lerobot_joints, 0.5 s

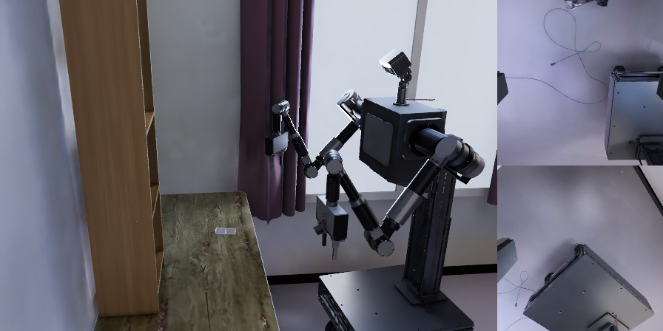R joints 134 -93 -68 -112 -36 150 -1, 457 -426 214, -2 -1 -100, -72 -70 2, 82. L joints -125 -89 99 -114 -13 148 -18, 527 424 230, -1 -1 -100, 0 -100 1, 82. Torso joints 509. Base. Head -7 39. Camera 1085 1654 1006, -21 -91 -34, -97 23 0
{"right_j1.pos": 134.4, "right_j2.pos": -92.6, "right_j3.pos": -68.3, "right_j4.pos": -112.2, "right_j5.pos": -36.3, "right_j6.pos": 149.6, "right_j7.pos": -0.5, "right_grip.pos": 100, "left_j1.pos": -124.8, "left_j2.pos": -89.4, "left_j3.pos": 99.5, "left_j4.pos": -114.0, "left_j5.pos": -12.6, "left_j6.pos": 148.3, "left_j7.pos": -18.0, "left_grip.pos": 100, "t1.pos": 509.2, "forward.pos": 0.0, "left.pos": 0.0, "turn_left.pos": 0.0, "pan.pos": -6.8, "tilt.pos": 38.8}

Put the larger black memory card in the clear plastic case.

{"right_j1.pos": 134.4, "right_j2.pos": -92.6, "right_j3.pos": -68.3, "right_j4.pos": -112.2, "right_j5.pos": -36.3, "right_j6.pos": 149.6, "right_j7.pos": -0.6, "right_grip.pos": 100, "left_j1.pos": -124.8, "left_j2.pos": -89.4, "left_j3.pos": 99.5, "left_j4.pos": -114.0, "left_j5.pos": -12.6, "left_j6.pos": 148.3, "left_j7.pos": -18.0, "left_grip.pos": 100, "t1.pos": 509.2, "forward.pos": 21.6, "left.pos": -12.2, "turn_left.pos": 1.4, "pan.pos": -6.8, "tilt.pos": 38.7}
